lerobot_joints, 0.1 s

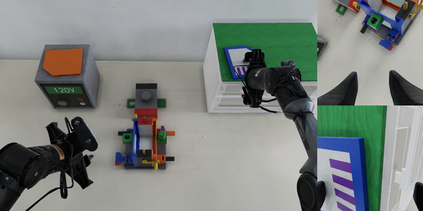R joints 4 102 -86 -2 42 94, 479 -266 228, 60 1 -80, -80 -1 -60, 99. L joints -27 60 -55 1 61 32, 227 192 256, 44 -19 -87, -78 -57 -27, 36. Camera 4 4 865, 51 0 -86, 1 -100 0
{"right_j1.pos": 4.0, "right_j2.pos": 101.9, "right_j3.pos": -86.4, "right_j4.pos": -1.8, "right_j5.pos": 42.0, "right_j6.pos": 93.8, "right_grip.pos": 100, "left_j1.pos": -26.6, "left_j2.pos": 59.8, "left_j3.pos": -55.1, "left_j4.pos": 0.9, "left_j5.pos": 61.4, "left_j6.pos": 32.2, "left_grip.pos": 36}

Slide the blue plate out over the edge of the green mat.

{"right_j1.pos": 4.0, "right_j2.pos": 101.9, "right_j3.pos": -85.2, "right_j4.pos": -1.8, "right_j5.pos": 40.7, "right_j6.pos": 93.8, "right_grip.pos": 100, "left_j1.pos": -26.6, "left_j2.pos": 59.8, "left_j3.pos": -55.1, "left_j4.pos": 0.9, "left_j5.pos": 61.4, "left_j6.pos": 32.2, "left_grip.pos": 36}
